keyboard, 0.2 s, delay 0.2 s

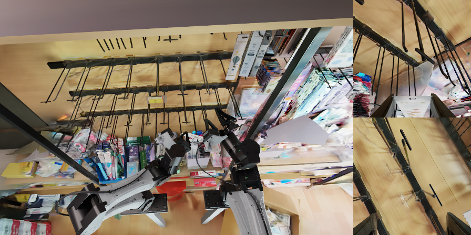R 121 574 392, -49 -16 86, 45 -89 9, 67. L 13 743 406, 28 27 92, 65 -76 3, 33. Camera 1420, -2 83 56, 100 2 0

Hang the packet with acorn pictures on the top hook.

R> a4 f9 s2 i1 q1 l3 L> a4 r22 s1 e1 l5 x5
